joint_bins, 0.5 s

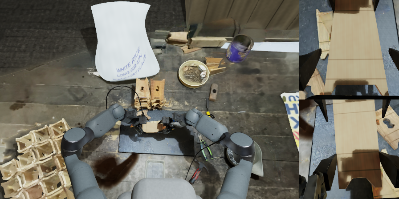R joints 1 64 -75 56 47 1 -41, 517 1 169, 1 67 -75, 100 -3 -2, 61. L joints -3 -59 77 -55 -42 -5 47, 520 71 167, -2 -62 -79, -100 4 0, 94. Camera 55 27 1548, 44 3 -90, 4 -100 -1

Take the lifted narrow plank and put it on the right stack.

131 117 134 149 139 106 149 114 119 152 126 105 127 141 120 212
